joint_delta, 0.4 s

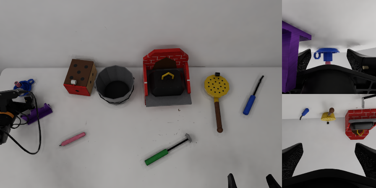R joints -2 1 4 7 17 -5, 181 -297 166, 95 -1 -32, 2 100 3, 100. L joints 29 133 -65 30 -34 -18, 500 487 21, 84 14 -53, -16 99 0, 88. Camera 143 -3 776, 44 0 -90, 0 -100 0

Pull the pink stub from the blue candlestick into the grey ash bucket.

L500503492502495493499
